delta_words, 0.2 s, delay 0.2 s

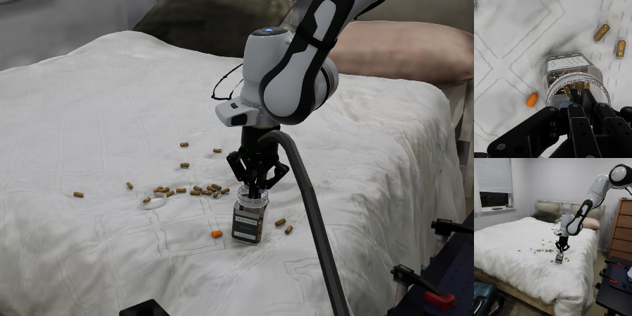R 37 588 1187, -7 100 7, 90 9 -44, 9. Camera 687, 0 39 92, 100 0 0

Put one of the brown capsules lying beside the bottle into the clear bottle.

R left 4 down 4 away 3 cw 1 open 15
